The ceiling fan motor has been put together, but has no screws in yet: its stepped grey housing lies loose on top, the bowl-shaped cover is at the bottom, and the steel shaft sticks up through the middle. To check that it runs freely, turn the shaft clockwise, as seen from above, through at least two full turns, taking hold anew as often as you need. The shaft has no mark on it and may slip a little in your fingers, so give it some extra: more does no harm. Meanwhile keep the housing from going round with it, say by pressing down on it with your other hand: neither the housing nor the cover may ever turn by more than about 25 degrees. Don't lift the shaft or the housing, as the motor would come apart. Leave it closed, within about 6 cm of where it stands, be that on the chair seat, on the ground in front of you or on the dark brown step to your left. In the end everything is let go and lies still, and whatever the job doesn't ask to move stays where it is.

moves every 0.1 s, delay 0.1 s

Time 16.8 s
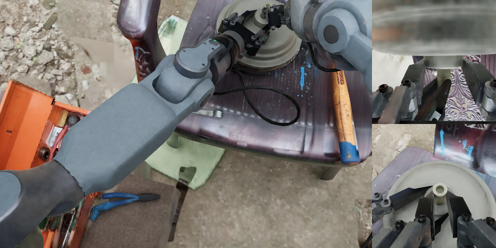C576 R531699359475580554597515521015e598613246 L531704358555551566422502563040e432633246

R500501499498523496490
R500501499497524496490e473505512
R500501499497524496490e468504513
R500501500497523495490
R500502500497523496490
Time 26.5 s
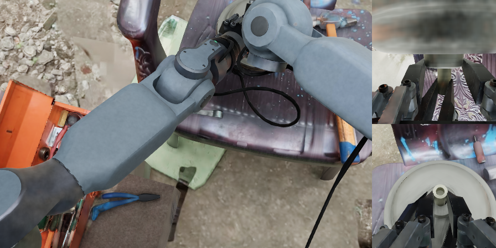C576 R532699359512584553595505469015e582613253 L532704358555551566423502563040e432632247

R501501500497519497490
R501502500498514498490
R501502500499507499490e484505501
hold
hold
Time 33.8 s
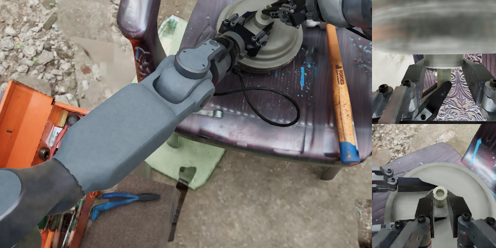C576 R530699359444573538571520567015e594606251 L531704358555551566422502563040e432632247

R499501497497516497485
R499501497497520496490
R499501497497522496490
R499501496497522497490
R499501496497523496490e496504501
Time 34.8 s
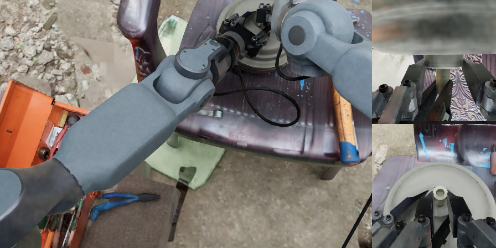C576 R532699359494582557599510495015e592611250 L531704358555551566423502563040e432632247

R500502499497523497490
R500502499497523497490
R500502499497524496490
R500502499497519497490
R501503499498514498490
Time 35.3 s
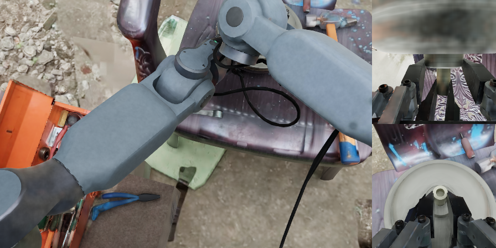C576 R532699359523584549589502455015e574614255 L531704358555551566423502563040e432632247

R501503499499508500490
R501503499
R500503499
R500503499
R500502499
R500502499
R500503499
R500502499
R500502499499499500516
R500502499499499500516
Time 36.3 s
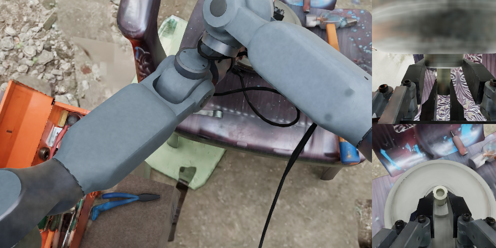C576 R532699359528584546584501446015e568615256 L531704358555551566423502563040e432632247

R500502500501492501514
R500499501502484502500
R501499499503475504500
R495498499504468505500
R497498497504467505500
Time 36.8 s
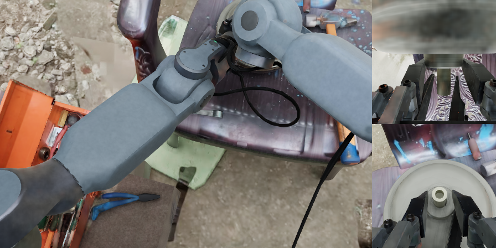C576 R532700360510584553595507471029e581614253 L531704358555551566423502563040e432632247

R496498497504467505500
R499498497503467505500
R501499498503467504500
R504499500504468504500
R506500500504469504500
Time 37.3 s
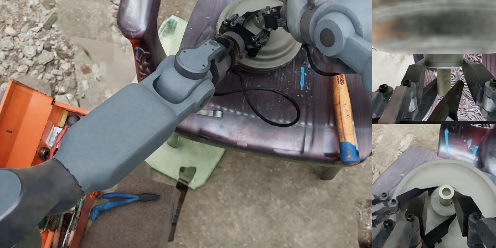C576 R529699359467578553593517533029e599608248 L531704358555551566423502563040e432632247

R507500501503474503500
R506500502503477503500
R505500503502484502500
R506500504501490500500
R503500503501494500495
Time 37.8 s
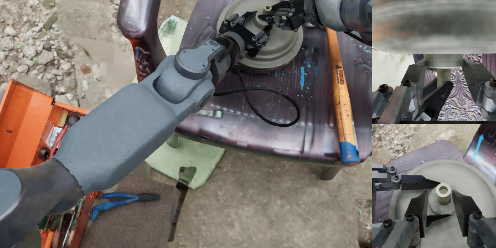C576 R530699358442573537570521568030e595606250 L531704358555551566423502563040e432632247

R503500502501498500495
R502501501500500499471
R500501500500500499473
R500500500499504498484
R500500500499508498485
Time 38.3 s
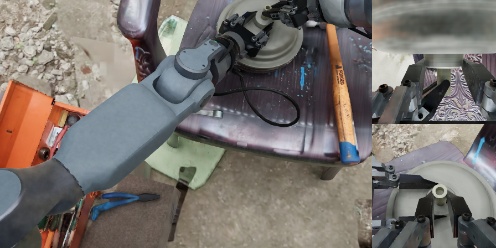C576 R530699359442573536569520570015e593606251 L531704358555551566423502563040e432632247

R499500499498513498485
R499500498498516497490
R499499498498519496490
R499499497497522496490
R499500497497523496490
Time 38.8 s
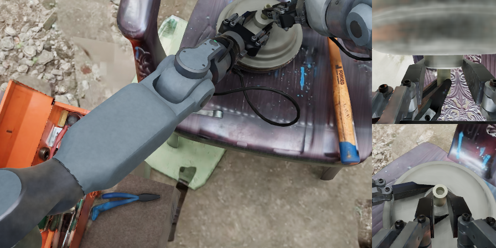C576 R531699359458577549587518546015e599606248 L531704358555551566422502563040e432632247

R499500497497523496490
R499500498497523496490e490504505
R499500498497523496490e484504508
R499500498497522496490
R499500499497523496490
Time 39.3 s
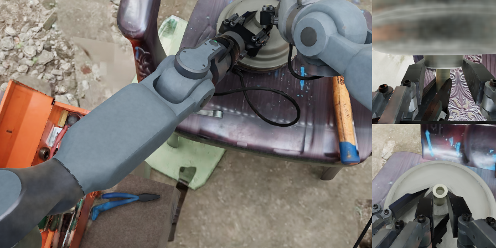C576 R532699359488582557599512503015e595610249 L531704358555551566423502563040e432632247

R499500499497523496490
R500500499497523496490
R501500499496524496490
R501501500496524496490
R501501500498519497490e461508507
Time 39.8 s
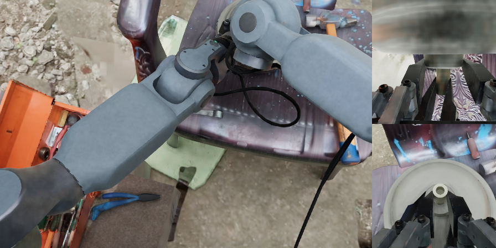C576 R532699358518584551592504461015e579614254 L531704358555551566423502563040e432632247

R502501500498514498490e470506504
R501501500499507499490
hold
hold
hold
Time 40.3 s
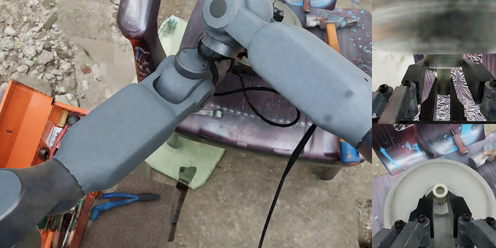C576 R532699359528585546585501447015e568615256 L531704358555551566423502563040e432632247

R501501500500500500516
R501501500500500500516
R500500500501492501513
R499498501502484503500
R500499500503475504500
R496499499504469505500
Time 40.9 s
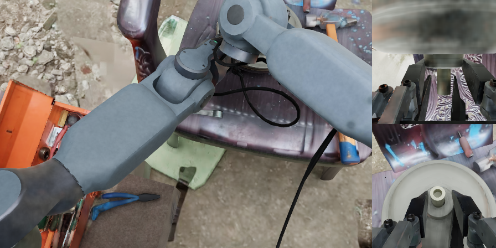C576 R532700359518584551592504460029e576615254 L531704358555551566423502563040e432632247

R496499497503467505500
R496498497503467505500
R497497498504467506500
R500499497504467505500
R503500498503468504500
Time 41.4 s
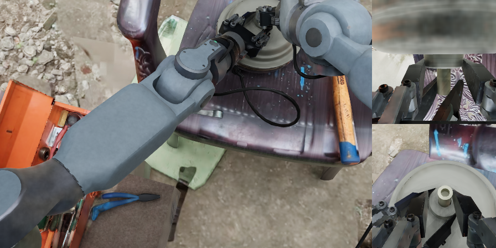C576 R530699359475580555597516521029e597610248 L531704358555551566423502563040e432632247

R505500499503469504500
R505500501503473504500
R505500502503477503500
R505500503502484502500
R505500504502490501500
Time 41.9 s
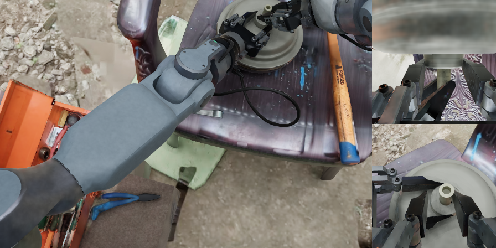C576 R529699358445574539573520566029e597606250 L531704358555551566423502563040e432632247

R503500503501495500495
R502501501500498500495
R500500500500499500471
R499500499500500500474
R498500499499504499484
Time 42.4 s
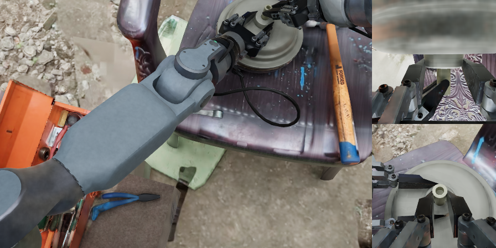C576 R531699359441573536568520571015e593606251 L531704358555551566423502563040e432632247

R499500499499508499485
R498500499498513498485
R498500498498516497490
R498499497498519496490
R499499497497522497490
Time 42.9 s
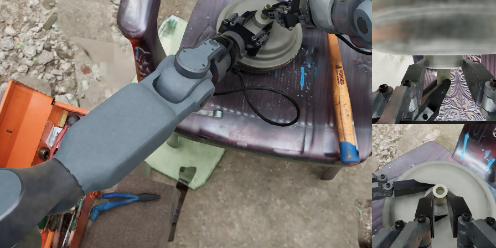C576 R531699359454576546583519553015e598606249 L531704358555551566422502563040e432632247

R499499497497523497490
R499500498497523496490
R499500498497522496490e489503506
R499500498497523496490e484503508
R499500498497523495490
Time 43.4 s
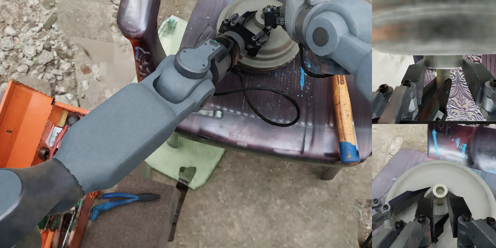C576 R531699359482581556598514512015e597609248 L531704358555551566423502563040e432632247

R499500499497523496490
R499500499497523497490
R500500499497523496490
R500500500497524496490
R501501500497524496490
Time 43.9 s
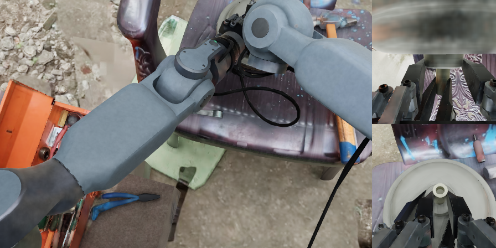C576 R532699358512584553595506469015e582613253 L531704358555551566423502563040e432632247

R501501500497519497490
R502501500498514498490e469506504
R502501500499508499490e484505501
R502501500500503500490
hold
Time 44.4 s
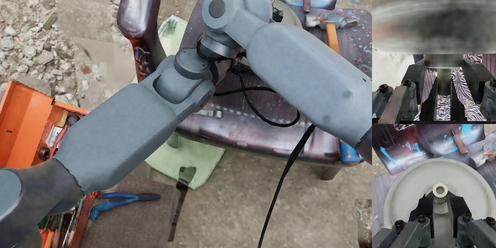C576 R532699358528584545585500447015e567615256 L531704358555551566423502563040e432632247

hold
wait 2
R501501500500500500516
R501501500500499500516
R500500500501492502514
R497498501502484503500
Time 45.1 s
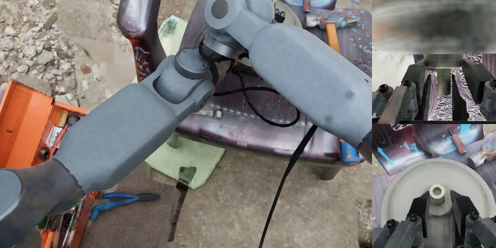C576 R532700359527585546586501448027e570616255 L531704358555551566423502563040e432632247

R498499500503475504500
R495499498503468505500
R497499497503467505500
R496498498504467505500
R496499497504467505500
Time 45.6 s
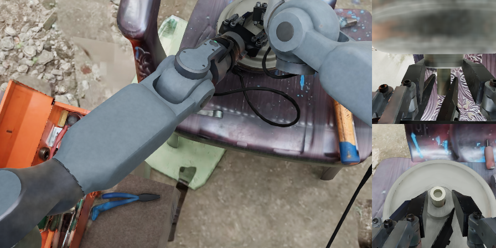C576 R531700359493582556599511495029e591613250 L531704358555551566423502563040e432632247

R500500497503468505500
R502499498503468505500
R505499501504469504500
R506500502504473503500
R505500503503477503500
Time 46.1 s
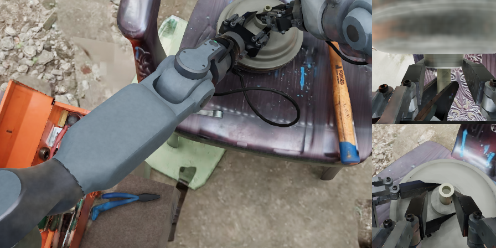C576 R529699358453576545582519553030e600607248 L531704358555551566423502563040e432632247

R505500503502484502500
R505500504501490501500
R502500503501495500495
R502500503501499500495
R500501500500500500471
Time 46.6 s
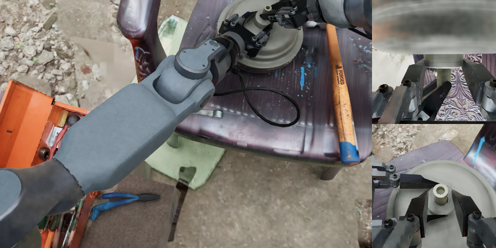C576 R530699358441573536568520571028e594606251 L531704358555551566423502563040e432632247

R499500500500500500473
R499499500499504499484
R499499500499508498485
R498499500498513497485
R498499499498516497490
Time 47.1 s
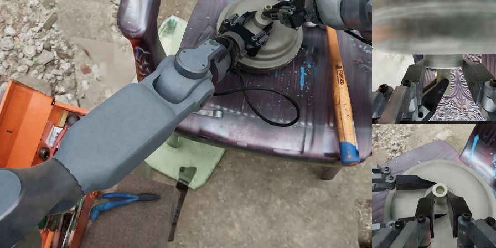C576 R531699359446574540574520564015e596606250 L531704358555551566422502563040e432632247

R498499498498519497490
R498499498497522497490
R498499498497523496490
R498499498497523496490
R498499499497522496490e490503505
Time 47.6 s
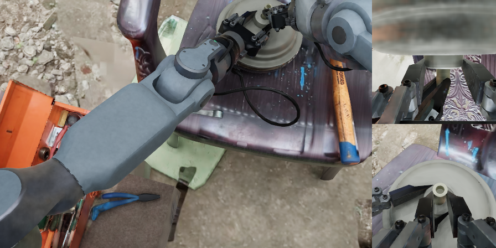C576 R531699359470579553594516529015e599608247 L531704358555551566422502563040e432632247

R498499499497522496490e484502508
R499499499498523496490
R499499499498523496490
R499499500497523496490
R500500500497524496490
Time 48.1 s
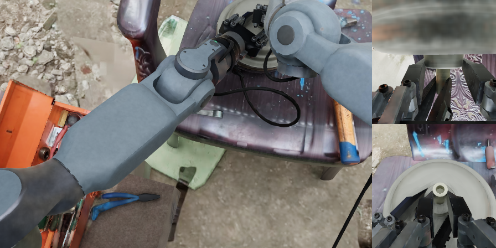C576 R532699358500583556599509486015e589612251 L531704358555551566423502563040e432632247

R500500500497524496490
R501500500497524496490
R501500501497519497490
R502501501498514498490
R502500500499508499490e484504501
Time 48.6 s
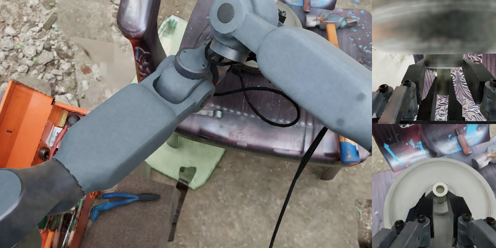C576 R532699358526585547587501450015e571615256 L531704358555551566423502563040e432632247

hold
hold
hold
hold
R501500500500500500516
R501500500500499500516
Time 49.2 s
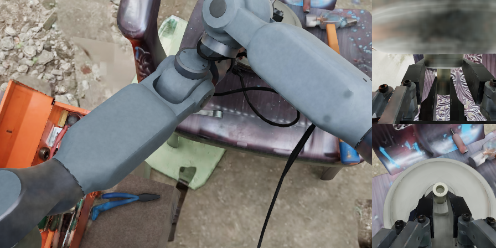C576 R532699358528585545584501446016e568616256 L531704358555551566423502563040e432632247

R500500500501492501513
R497499501502484503500
R497500500503475505500
R496500499504468505500
R497500497504466505500
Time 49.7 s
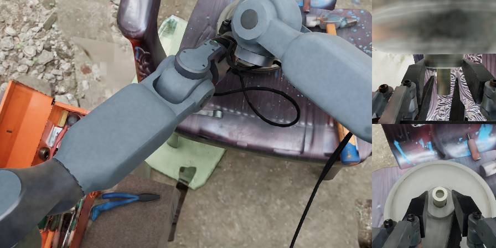C576 R532699360511584553595506471029e581614253 L531704358555551566423502563040e432632247

R495499496504467506500
R496499497504467506500
R499500497503467505500
R502501498503468505500
R504500500504469505500
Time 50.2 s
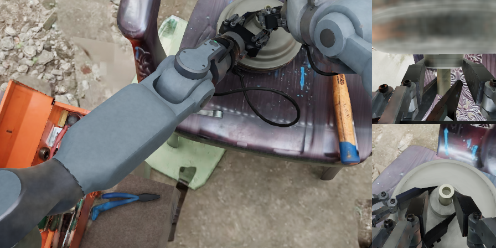C576 R529699358467579552593517533029e599609247 L531704358555551566423502563040e432632247

R505501500503473504500
R505501501503477503500
R504500502502484502500
R504501503501490501500
R502500502501494500496
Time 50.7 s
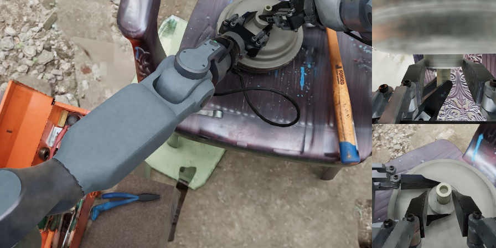C576 R530699358443573537570521568029e595606250 L531704358555551566423502563040e432632247

hold
R500501499500499500471
R498500499500500501473
R498500499499504500484
R498500499499508499485
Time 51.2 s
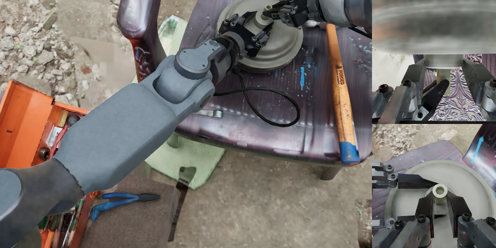C576 R531699359442573536569520569015e594607251 L531704358555551566423502563040e432632247

R498500498498512498485
R498500497498516497485
R498500497498520496490
R498499497497522497490
R498500497497522497490
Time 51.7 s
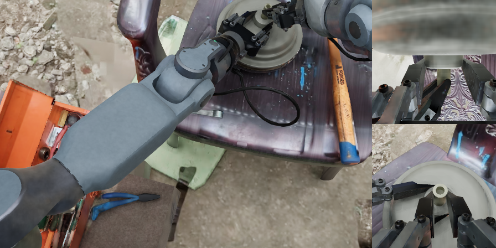C576 R531699359459577549587518545015e599607248 L531704358555551566422502563040e432632247

R499500498497522496490e496503502
R499500498497523496490e489503506
R499500498497522496490
R499500498497523496490
R499500499497523496490
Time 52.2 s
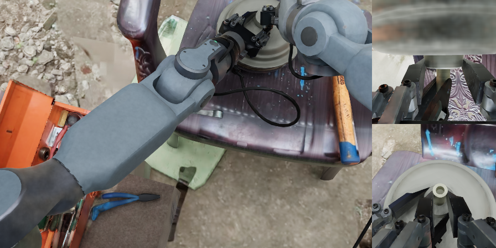C576 R532699359488582556599512504015e595610249 L531704358555551566423502563040e432632247

R499500499497523496490
R500500500497524497490
R501501500497524497490
R501501500497524496490
R501501500498519497490
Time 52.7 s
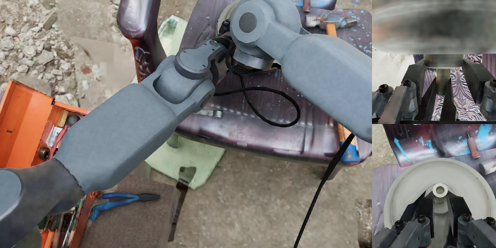C576 R532699358518584551592504461015e579614254 L531704358555551566423502563040e432632247

R502501500498514498490e469506504
R502501501499508499490
R501501500500503500490
R501501500
hold
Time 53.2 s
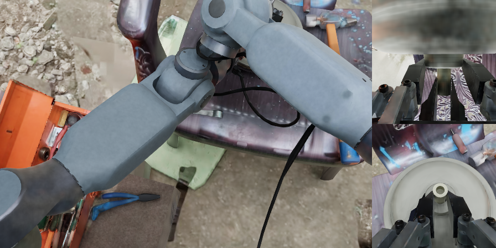C576 R532699358528585545585500447015e567616256 L531704358555551566423502563040e432632247

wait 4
R501501500500500500516
R501501500500499500516
R501501501501492501513
R498498501502484503500
R499499499503475504500
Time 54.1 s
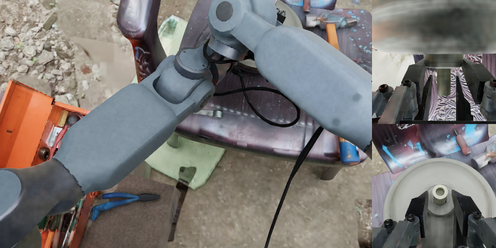C576 R532700359523585548588502453029e572616255 L531704358555551566423502563040e432632247

R496499499503469505500
R497500497503467505500
R497498498504467505500
R499499497504468505500
R500499497504468505500
